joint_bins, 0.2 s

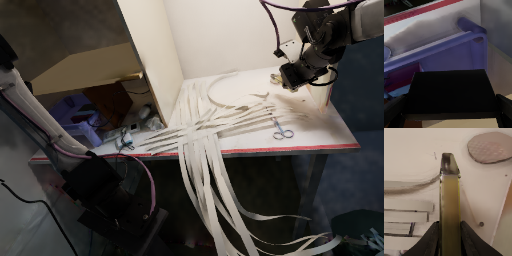R joints 39 138 113 -26 0 -5, 480 46 87, 49 40 -77, 68 -73 6, 19. L joints 77 109 109 -73 7 -105, 111 751 224, 18 26 -95, -5 97 25, 81. Camera -88 1 422, 61 47 -63, 44 -87 -23

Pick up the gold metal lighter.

129 105 99 139 117 146 0 125 124 133 122 116 140 178
